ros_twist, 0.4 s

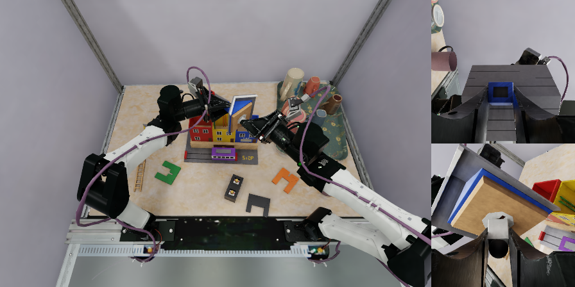R 278 -57 315, 77 64 -1, 35 -44 -83, 22. L 339 -3 314, 32 -95 -1, 1 -1 100, 24. Camera -110 21 863, 50 3 -87, 0 -100 -3

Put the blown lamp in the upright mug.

right_twist: {linear: {x: 0.003, y: -0.003, z: 0.028}, angular: {x: -0.93, y: -0.86, z: -0.05}}
right_gripper: {position: 0.000}
left_twist: {linear: {x: 0.001, y: 0.000, z: 0.002}, angular: {x: 0.00, y: 0.00, z: 0.00}}
left_gripper: {position: 0.000}
